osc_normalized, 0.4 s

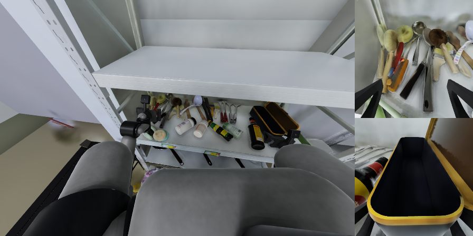R 441 -559 35, 99 -8 -15, -8 -100 0, 88. L 523 205 158, 90 -14 -41, -14 -99 1, 89. Base. Camera 65 59 563, 70 -1 -72, -1 -100 0

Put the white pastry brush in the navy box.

[-0.259, 0.022, 0.031, -0.016, -0.006, -0.015, -0.99, 0.000, 0.000, 0.000, 0.000, 0.000, 0.000, -0.98, 0.001, 0.000, 0.004]
